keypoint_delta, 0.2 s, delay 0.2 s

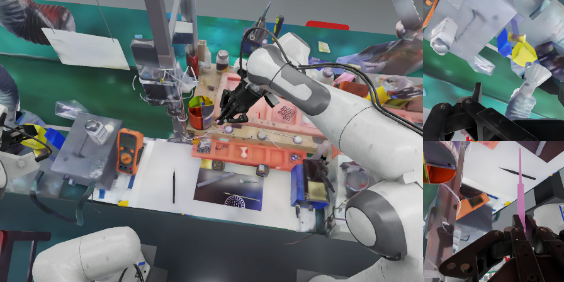R 30 855 480, -59 76 -28, 43 0 -90, 10. L -519 712 336, -20 89 41, -90 0 -44, 87. Camera 1136, 0 90 43, 100 0 0

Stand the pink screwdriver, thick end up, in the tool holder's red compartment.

R505502554462457494449457511 L500500500496500498504500502
